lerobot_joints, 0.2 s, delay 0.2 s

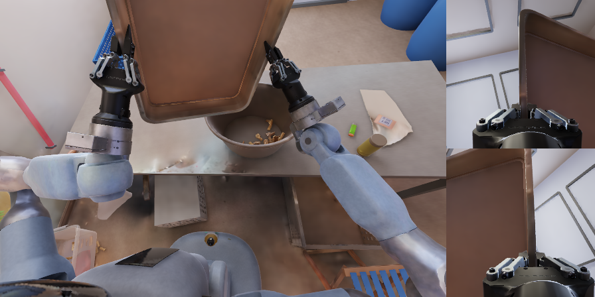R joints -145 -12 110 100 119 28 -24, 622 -277 1057, 74 47 47, 64 -69 -32, 12. L joints 146 55 -139 -128 -73 28 -77, 510 15 1191, 87 -17 46, -4 -96 -28, 11. Camera 155 -218 1380, 44 13 -89, 5 -99 -12
{"right_j1.pos": -144.9, "right_j2.pos": -12.3, "right_j3.pos": 109.8, "right_j4.pos": 100.1, "right_j5.pos": 119.3, "right_j6.pos": 27.8, "right_j7.pos": -24.0, "right_grip.pos": 11, "left_j1.pos": 145.7, "left_j2.pos": 54.7, "left_j3.pos": -139.2, "left_j4.pos": -128.1, "left_j5.pos": -72.9, "left_j6.pos": 28.1, "left_j7.pos": -76.7, "left_grip.pos": 11}

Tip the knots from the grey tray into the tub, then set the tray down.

{"right_j1.pos": -143.1, "right_j2.pos": -11.5, "right_j3.pos": 109.8, "right_j4.pos": 103.9, "right_j5.pos": 117.4, "right_j6.pos": 24.4, "right_j7.pos": -18.5, "right_grip.pos": 0, "left_j1.pos": 144.9, "left_j2.pos": 50.6, "left_j3.pos": -140.8, "left_j4.pos": -129.6, "left_j5.pos": -78.3, "left_j6.pos": 26.8, "left_j7.pos": -75.8, "left_grip.pos": 0}
